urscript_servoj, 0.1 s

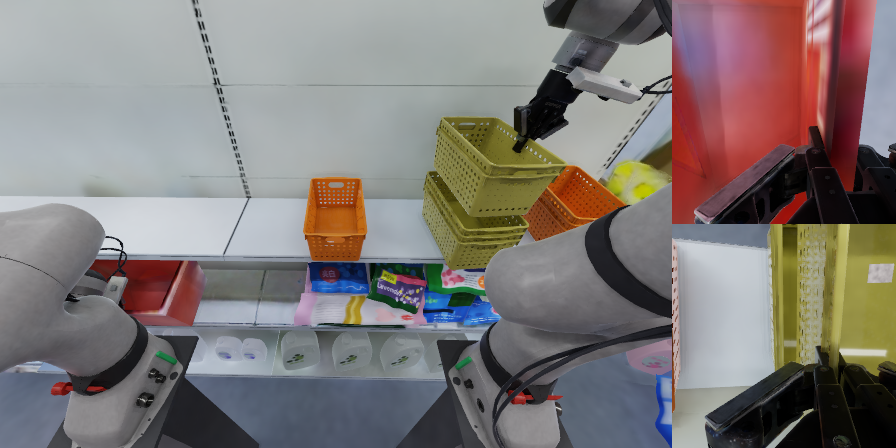R joints -3 -16 -16 -128 7 104 -26, 415 -484 310, -8 24 -97, -8 97 24, 5. L joints -89 -64 155 -142 -13 205 1, 243 666 -212, 30 -5 -95, -95 0 -30, 15. Camera -208 -53 638, 73 2 -69, 2 -100 -1
servoj([-0.0502, -0.2792, -0.2874, -2.2369, 0.1251, 1.8215, -0.4518]) # right
rq_move(239) # right
servoj([-1.5593, -1.1149, 2.6994, -2.4724, -0.2209, 3.5768, 0.0175]) # left
rq_move(211) # left

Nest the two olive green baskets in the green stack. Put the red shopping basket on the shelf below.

servoj([-0.0501, -0.2785, -0.2863, -2.2377, 0.1246, 1.8277, -0.4486]) # right
rq_move(255) # right
servoj([-1.5569, -1.1161, 2.6894, -2.4530, -0.2289, 3.6049, 0.0220]) # left
rq_move(255) # left
